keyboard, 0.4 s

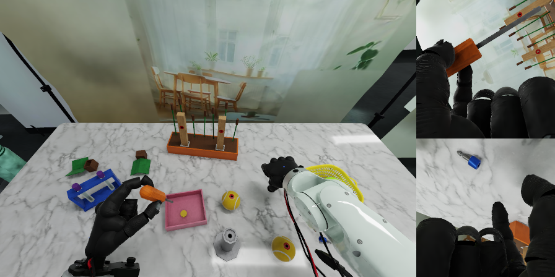R 214 539 292, -23 97 4, -9 2 -100, 34, tips -1 -119 201, -1 -165 191, -10 -130 105, 7 -131 92, 23 -123 99. L -105 327 149, 89 -21 40, -41 -3 91, 18, tips -18 129 205, -27 162 189, -21 130 100, -12 126 85, 11 123 92. Camera 611, 0 74 68, 100 0 0

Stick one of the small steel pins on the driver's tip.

R> d24 r2 w14 k1 q3 l7 x2 L> x18
